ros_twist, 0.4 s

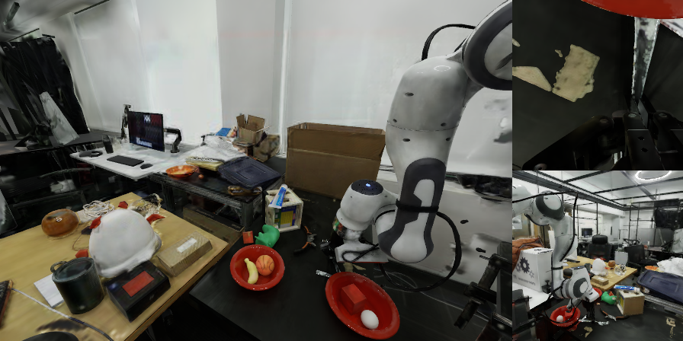R 526 -42 17, 18 -16 -97, 67 74 0, 7. Camera 331 521 563, 69 -63 -36, -67 -74 1

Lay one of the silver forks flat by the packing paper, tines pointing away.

twist: {linear: {x: 0.059, y: -0.062, z: 0.056}, angular: {x: 0.00, y: 0.00, z: 0.00}}
gripper: {position: 0.000}
